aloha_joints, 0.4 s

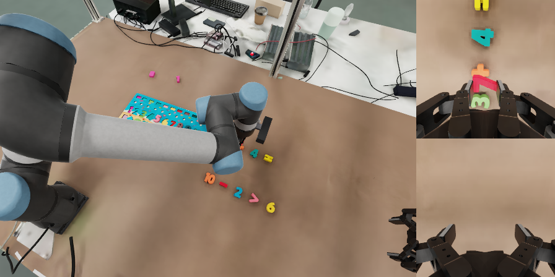R joints -190 -103 130 -118 -90 79, 373 -463 159, 0 1 -100, -100 -1 0, 85. L joints -235 -51 83 -122 -90 33, 510 34 67, 0 0 -100, -100 -4 0, 32. Camera 156 -2 760, 40 20 -89, 44 -90 0
[-4.103, -0.898, 1.450, -2.130, -1.574, 0.569, 0.37, -3.316, -1.792, 2.272, -2.052, -1.568, 1.379, 1.00]

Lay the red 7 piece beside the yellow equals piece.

[-4.191, -0.658, 1.018, -1.925, -1.567, 0.502, 0.01, -3.316, -1.792, 2.272, -2.052, -1.568, 1.379, 1.00]
